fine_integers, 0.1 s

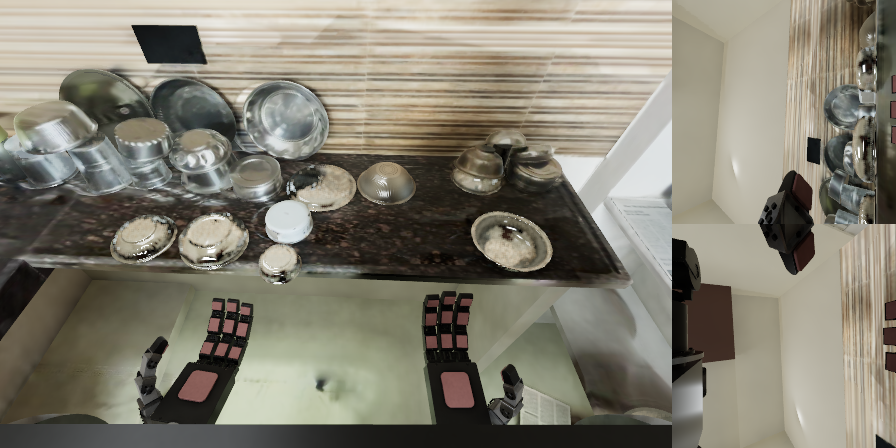R 328 -287 62, 53 -75 40, 65 66 38, 110, tips -34 85 168, 48 203 221, 45 230 197, 44 249 165. L 376 318 50, 72 68 13, -69 72 1, 117, tips -33 -91 164, 57 -218 211, 52 -243 185, 48 -261 153. Base. Camera 110 1 685, 66 1 -75, 0 -100 -1
32809,-28749,6222,7453,9051,-4724,11024,-3414,8505,16818,4801,20312,22129,4451,23041,19707,4360,24890,16499,37578,31813,4954,-5395,13661,6286,11718,-3332,-9132,16411,5693,-21792,21134,5179,-24254,18450,4832,-26074,15256,0,0,0

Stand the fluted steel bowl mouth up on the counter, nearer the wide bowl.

32799,-28769,6235,7450,9041,-4725,11040,-3448,8482,16834,4850,20317,22131,4440,23036,19704,4353,24886,16497,37604,31821,4979,-5375,13638,6288,11732,-3333,-9129,16416,5750,-21781,21118,5195,-24229,18429,4908,-26088,15255,59,998,0
